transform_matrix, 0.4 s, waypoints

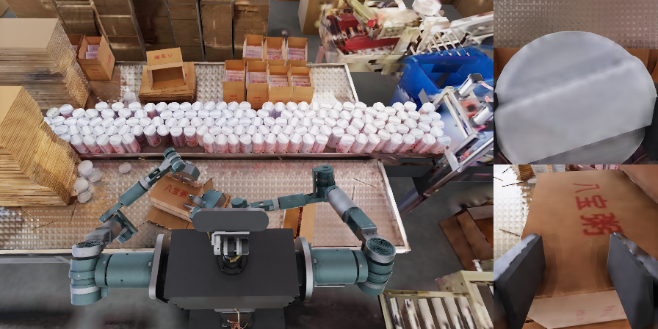R 364 202 165, 45 79 -41, 87 -50 0, 40. L 518 230 122, 19 -9 -98, -41 -91 0, 60. Camera -179 -14 1314, 54 -3 -84, -2 -100 2
right matrix: 0.203 0.868 0.454 0.364 0.355 -0.497 0.792 0.202 0.913 0.000 -0.409 0.165; gripper: 0.040
left matrix: 0.894 -0.407 0.188 0.518 -0.397 -0.914 -0.089 0.230 0.208 0.005 -0.978 0.122; gripper: 0.060

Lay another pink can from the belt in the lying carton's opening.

right matrix: 0.229 0.861 0.454 0.363 0.363 -0.508 0.781 0.201 0.903 -0.014 -0.428 0.162
left matrix: 0.893 -0.409 0.189 0.511 -0.398 -0.913 -0.092 0.233 0.210 0.007 -0.978 0.122; gripper: 0.076
